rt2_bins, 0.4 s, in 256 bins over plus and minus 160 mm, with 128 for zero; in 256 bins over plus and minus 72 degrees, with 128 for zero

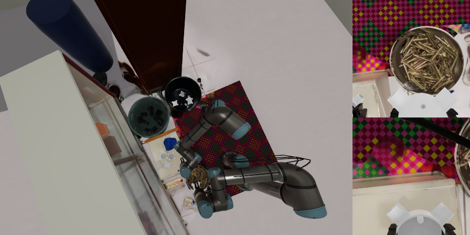R 446 149 238, -2 -5 -100, 1 100 -5, 52. L 401 320 416, -2 -4 -100, 4 100 -4, 52. Camera 450 -31 1459, -6 -21 -98, -95 30 -1

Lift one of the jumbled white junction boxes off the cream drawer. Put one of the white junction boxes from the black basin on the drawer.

0 128 128 123 127 130 128 221 128 128 128 128 128 128 222
